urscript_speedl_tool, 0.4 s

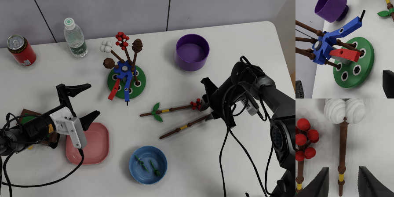R 180 954 312, -31 94 -15, 42 -1 -91, 30. L -165 900 333, 74 33 59, 22 71 -67, 85. Camera 1018, 0 94 35, 100 0 0

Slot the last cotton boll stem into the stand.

speedl(in_tool([-0.001, -0.004, 0.013, 0.00, 0.00, 0.00]), a=5) # right
rq_move(184) # right
speedl(in_tool([-0.003, -0.001, 0.002, -0.01, 0.01, -0.08]), a=5) # left
rq_move(52) # left
